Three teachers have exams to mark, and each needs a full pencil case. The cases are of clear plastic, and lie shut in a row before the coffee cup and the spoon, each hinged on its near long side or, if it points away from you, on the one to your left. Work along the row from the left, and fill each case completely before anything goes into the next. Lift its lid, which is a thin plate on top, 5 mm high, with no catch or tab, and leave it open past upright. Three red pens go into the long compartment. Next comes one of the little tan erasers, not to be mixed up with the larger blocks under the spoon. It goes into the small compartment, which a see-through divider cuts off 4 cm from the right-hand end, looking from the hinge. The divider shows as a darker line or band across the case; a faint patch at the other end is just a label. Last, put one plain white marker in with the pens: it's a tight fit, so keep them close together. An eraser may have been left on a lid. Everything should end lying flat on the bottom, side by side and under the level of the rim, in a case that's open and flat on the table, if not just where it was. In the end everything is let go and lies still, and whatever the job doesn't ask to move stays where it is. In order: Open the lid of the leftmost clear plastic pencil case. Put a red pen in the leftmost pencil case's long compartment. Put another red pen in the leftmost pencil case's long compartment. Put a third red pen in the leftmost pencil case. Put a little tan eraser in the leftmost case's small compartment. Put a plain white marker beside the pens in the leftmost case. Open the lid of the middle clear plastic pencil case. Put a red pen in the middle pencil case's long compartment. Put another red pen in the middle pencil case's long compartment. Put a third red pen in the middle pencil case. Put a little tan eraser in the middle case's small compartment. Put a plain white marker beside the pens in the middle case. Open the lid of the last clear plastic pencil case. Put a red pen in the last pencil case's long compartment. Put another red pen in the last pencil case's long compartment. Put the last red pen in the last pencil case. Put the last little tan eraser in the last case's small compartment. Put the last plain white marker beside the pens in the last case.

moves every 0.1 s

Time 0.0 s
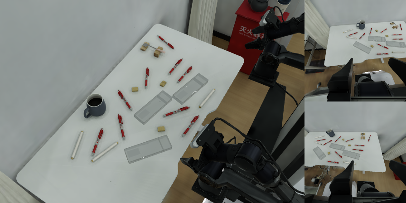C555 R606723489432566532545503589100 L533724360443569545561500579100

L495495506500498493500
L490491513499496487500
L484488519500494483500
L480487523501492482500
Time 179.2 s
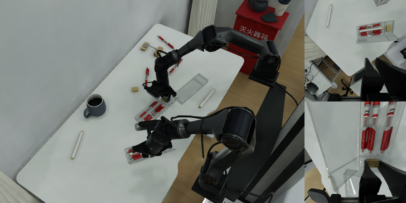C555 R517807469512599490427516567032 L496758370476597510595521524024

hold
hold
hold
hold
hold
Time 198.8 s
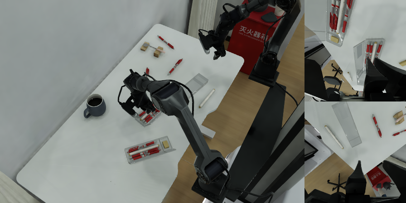C555 R573764506493598517462481591067 L495785435521598502433513573017

R473523479503489488519 L497484465504509509508
R473524479503489488513 L497484465504509509508
R474525479502489488506 L497484465504509509500
R474526479502489488500 L497485464503510509500
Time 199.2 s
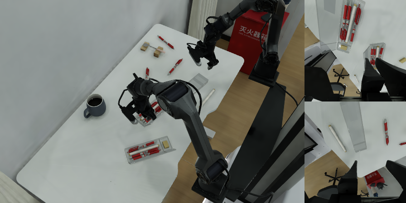C555 R565772500503598519450485586082 L495779425514599504438505578024

R475527479502489488500 L497485464503510509500
R476527479501489489500 L497485464503510509500
R477528479501489489500 L497486464503510510500
R477528479501490489500 L497487464502510510500
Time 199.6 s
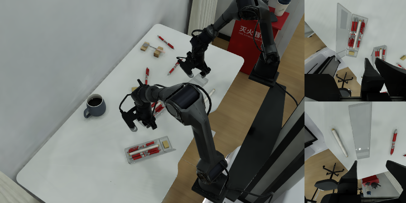C555 R557781493513597521440491579082 L495773412506600505446499584024

R479528480500490489500 L497488463502510510500
R481528480499491489500 L497490462502510510500
R485528483499492490500 L497490461501510510500
R488528485499492491500 L497491462501511510500
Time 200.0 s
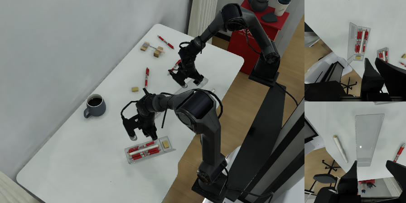C555 R550790487522595522432499573082 L495768398496600507455492589024

R494519490500495494500 L497491462501511510500
R498510494500497496500 L498491462501511510500
R500503497 L498490462500511510500
R499502497 L498491465500510510500
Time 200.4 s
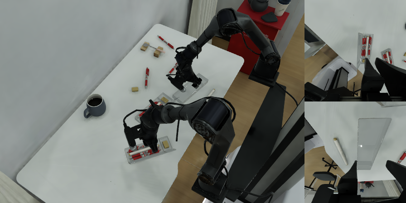C555 R549794486526594522429502571082 L495764385487599509465487593024

R499502498 L498494476500508507500
R500502498 L500495481500506506500
R500501498 L500495483500505505500
L501495484500505505500
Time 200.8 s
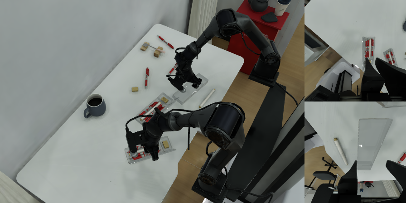C555 R549795485526594523429503570082 L495761377482598509472486595024

L500497489500504504500
L501498491501504503500
L501498492501503502500
L501498493500503502500
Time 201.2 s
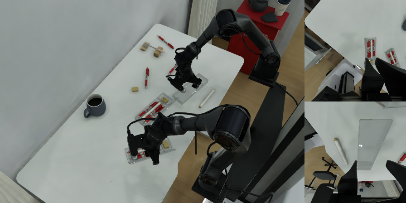C555 R549795485526594523429503570082 L495760372479597510476485596024

L501498494500502502500
L502499493500502502500
L503499492
L503500494
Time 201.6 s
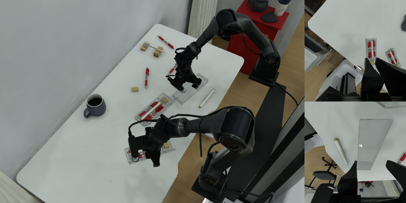C555 R549795485526594523429503570082 L496758370476597510478485596024

L502501497
L502502499
L502502500
L502502500
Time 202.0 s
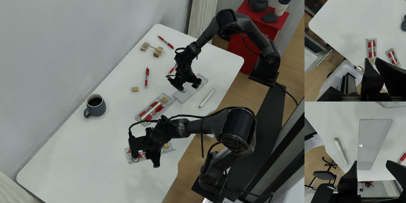C555 R549795485526594523429503570082 L496758369476597510478485596024

L502502501
L501502501
hold
hold
